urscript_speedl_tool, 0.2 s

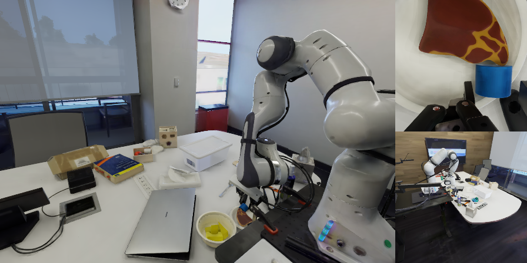R 240 613 718, -8 99 14, -70 -16 70, 45. Camera 657, 1 35 94, 100 -3 0

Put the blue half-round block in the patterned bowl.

speedl(in_tool([0.000, 0.003, 0.028, 0.01, 0.00, 0.00]), a=5)
rq_move(125)
